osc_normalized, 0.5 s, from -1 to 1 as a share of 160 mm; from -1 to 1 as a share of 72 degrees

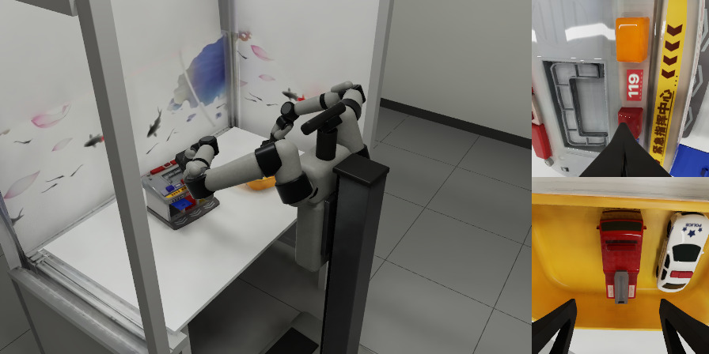R 491 -316 104, 19 -8 -98, 36 93 -1, 66. L 606 74 171, 42 -4 -91, -91 6 -42, 0. Base. Camera -674 1101 1264, 54 -63 -56, -76 -65 0

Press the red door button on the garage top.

[0.000, 0.000, 0.000, 0.000, 0.000, 0.000, -0.50, -0.023, 0.021, -0.099, 0.007, 0.002, 0.014, 1.00, 0.000, 0.000, 0.000]
